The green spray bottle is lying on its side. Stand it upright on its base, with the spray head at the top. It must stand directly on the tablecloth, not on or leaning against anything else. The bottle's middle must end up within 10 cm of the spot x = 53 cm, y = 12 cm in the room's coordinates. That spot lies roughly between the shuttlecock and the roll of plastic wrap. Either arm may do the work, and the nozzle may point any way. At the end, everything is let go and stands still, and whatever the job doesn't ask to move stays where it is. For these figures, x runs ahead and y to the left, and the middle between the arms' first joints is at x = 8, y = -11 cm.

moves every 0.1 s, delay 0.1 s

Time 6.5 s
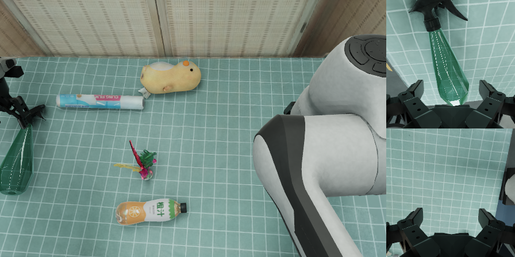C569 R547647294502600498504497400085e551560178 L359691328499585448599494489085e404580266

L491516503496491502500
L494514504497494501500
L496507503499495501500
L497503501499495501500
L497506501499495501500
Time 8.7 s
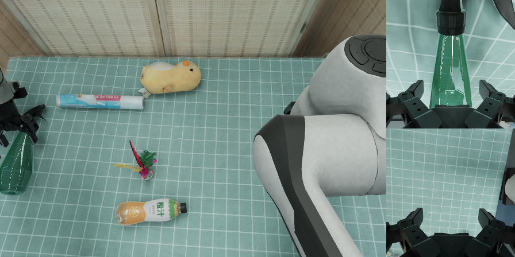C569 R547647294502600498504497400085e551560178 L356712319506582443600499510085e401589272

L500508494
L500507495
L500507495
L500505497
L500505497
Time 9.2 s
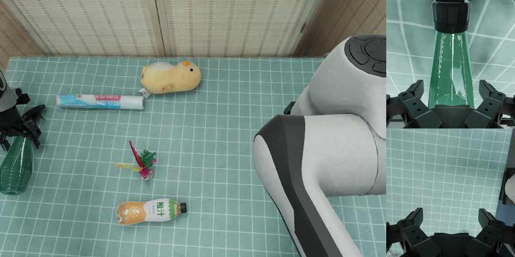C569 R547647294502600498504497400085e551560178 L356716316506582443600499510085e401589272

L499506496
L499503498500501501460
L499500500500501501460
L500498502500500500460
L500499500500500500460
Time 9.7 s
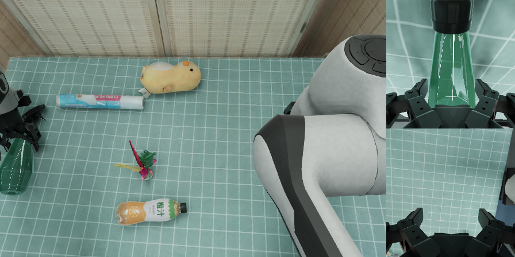C569 R547647294502600498504497400085e551560178 L356717316505582443600500509064e401589272

L500500499500500500460
L500501499500500500460
L500500500500500500460
L500500500500500500460
L500489500504500500490
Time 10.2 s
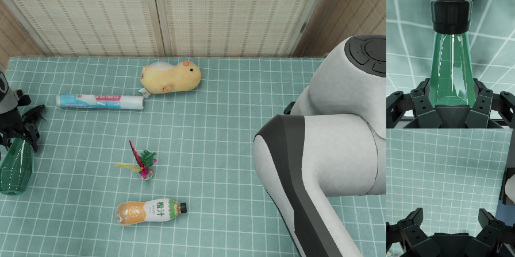C569 R547647294502600498504497400085e551560178 L356717316505582443600500509062e401586270

L500478500508500501490
L504468500514502501490
L508467500517504501490
L518475501518507501490
L524479502517509500490
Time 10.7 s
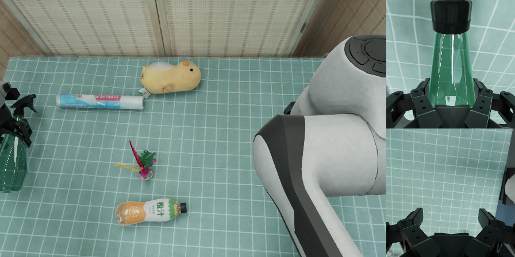C569 R547647294502600498504497400085e551560178 L358705317502592461600500505062e404574259

L525482503515511500490
L522483503514512499490
L521483502514513498490
L523483503514513498490
L526483503515512497490
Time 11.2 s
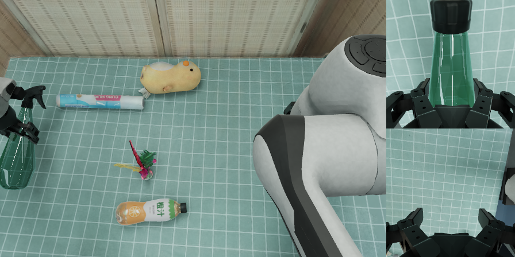C569 R547647294502600498504497400085e551560178 L370695319498599488598500482062e411561242

L528484504515511496490
L530485503515510495490
L531485504516510494490
L533485505516510493490
L534487504516510493490
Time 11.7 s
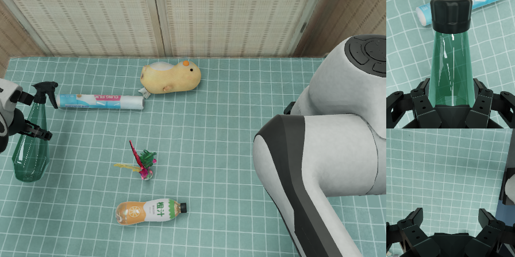C569 R547647294502600498504497400085e551560178 L385687322506599516593500462062e418555228

L534487506515510493490
L534486506516509492490
L533487506515509491490
L532488505515510491490
L531490505514510491490
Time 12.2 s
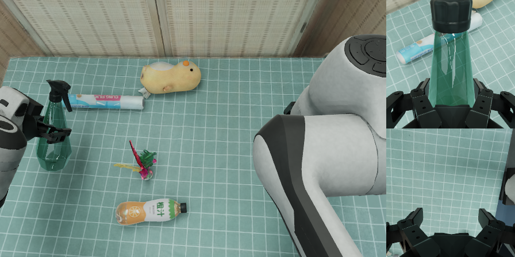C569 R547647294502600498504497400085e551560178 L404680324527588540583500445062e422553218

L530490505515510490490
L529493504514510489490
L527496504513509489490
L515498504508505494490
L512500504507505494490
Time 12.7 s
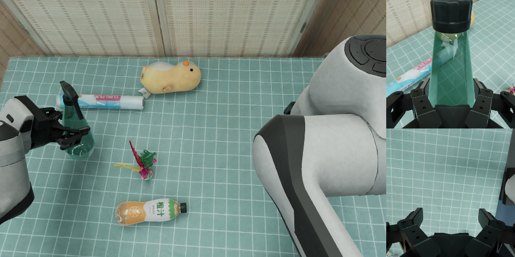C569 R547647294502600498504497400085e551560178 L417677326547572551574500433062e421552217

L515499504508507493490
L514500504509506492490
L506501503504503496490
L506499503504503496490
L507499503505504495490
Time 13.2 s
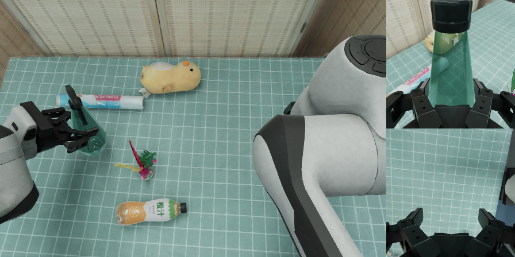C569 R547647294502600498504497400085e551560178 L424677327559561553567500426062e420553222

L507502502506505493490
L505502503506504494490
L504499504504503496490
L504500502505504494490
L506501502508507491490
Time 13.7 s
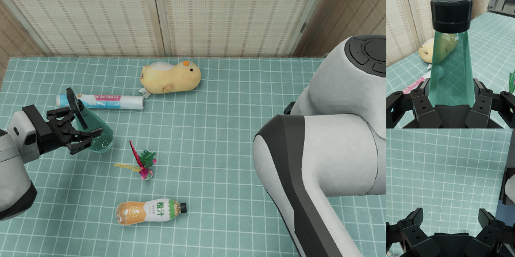C569 R547647294502600498504497400085e551560178 L427678327567551553562500422062e418554227

L501503502506505493490
L498501503502501498490
L502495503
L501496501
hold
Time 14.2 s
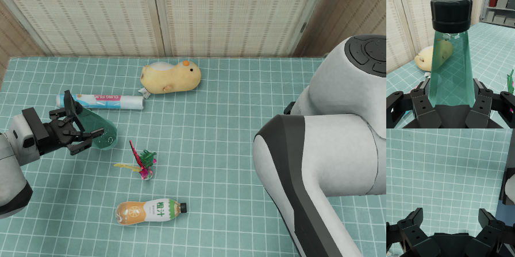C569 R547647294502600498504497400085e551560178 L428679327573543553558500419062e416556232

hold
hold
hold
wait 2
L500505500
L500511500
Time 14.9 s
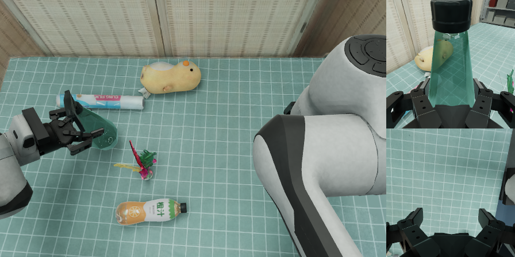C569 R547647294502600498504497400085e551560178 L428679327573543553558501419062e416556233

L500513500
L500511501
L500506501
L500504501
L500502501500500500523
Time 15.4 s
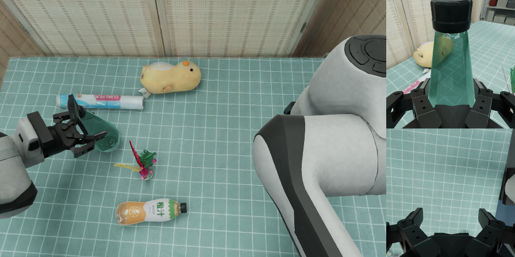C569 R547647294502600498504497400085e551560178 L428684327573543553558500419062e415558237

L500501500500500500523
L501501500500500500523
L500501499500500500517
L498500498500500500509
L496498496
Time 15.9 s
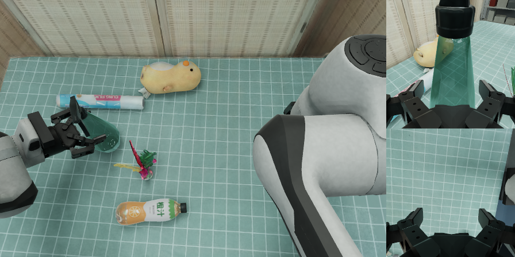C569 R547647294502600498504497400085e551560178 L427685327573543553558501419085e415558236

L487491489
L478485482
L483488486
L484485485
L482480483
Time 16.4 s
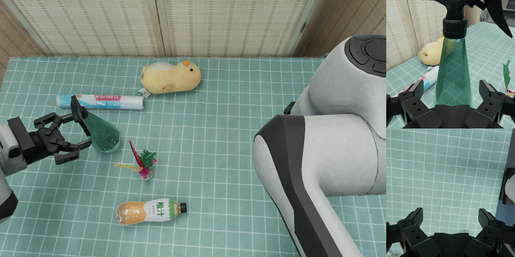C569 R547647294502600498504497400085e551560178 L420680322573542553559501419085e414556230

L478461483
L484453485
L498474494
L500496498
L501508499
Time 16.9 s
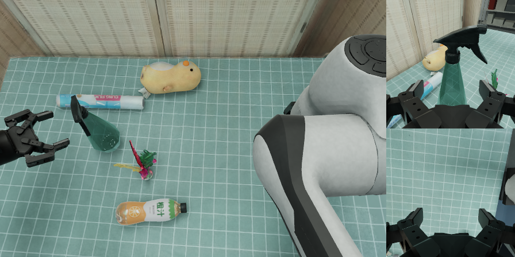C569 R547647294502600498504497400085e551560178 L413664317573542553558501419085e416553214

hold
L500498501
hold
hold
hold
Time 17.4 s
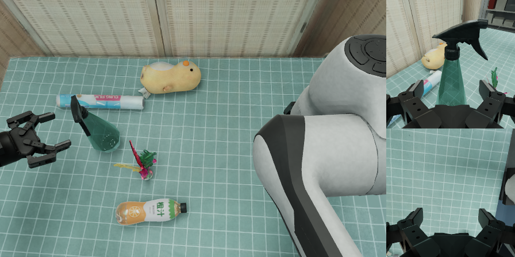C569 R547647294502600498504497400085e551560178 L413665317573542553558501419085e416553216

hold
hold
hold
hold
hold
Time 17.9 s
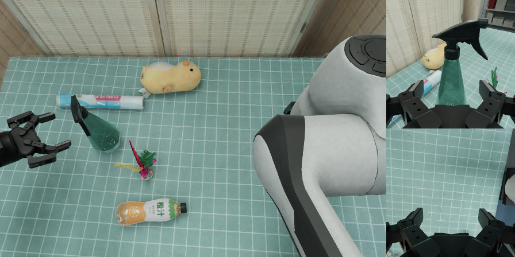C569 R547647294502600498504497400085e551560178 L413665317573543553558501419085e416553216

hold
hold
hold
hold
hold
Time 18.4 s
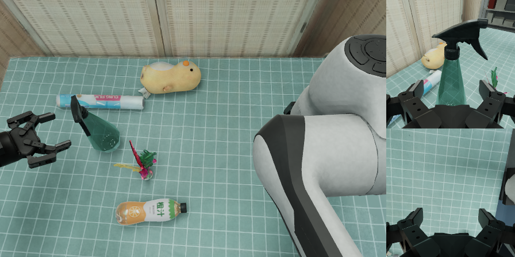C569 R547647294502600498504497400085e551560178 L413665317573543553558501419085e416553216

done
